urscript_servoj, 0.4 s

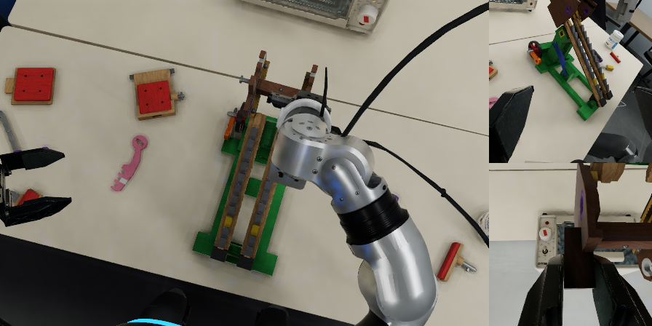R joints -107 -43 59 25 -34 -44 78, 404 -71 213, 65 -4 -76, 6 100 0, 18. L joints 5 78 54 -2 -67 67 -71, 223 226 218, 47 -85 -25, -71 -53 46, 81. Camera 143 -40 808, 25 6 -97, 23 -97 0
servoj([-1.8654, -0.7513, 1.0368, 0.4386, -0.5860, -0.7618, 1.3546]) # right
rq_move(199) # right
servoj([0.0879, 1.3660, 0.9423, -0.0397, -1.1741, 1.1691, -1.2422]) # left
rq_move(3) # left

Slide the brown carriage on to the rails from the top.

servoj([-1.8702, -0.8226, 1.1093, 0.2877, -0.5303, -0.6338, 1.3712]) # right
rq_move(255) # right
rq_move(0) # left
